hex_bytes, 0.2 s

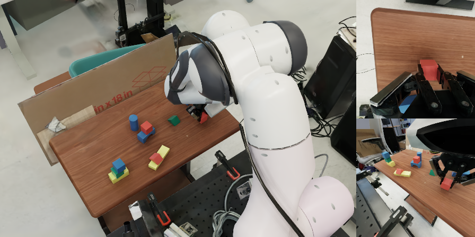R 85 1110 821, -1 100 3, -77 1 -64, 29. Camera 1146, 0 81 59, 100 0 0

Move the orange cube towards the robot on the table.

807802802803812801FFF
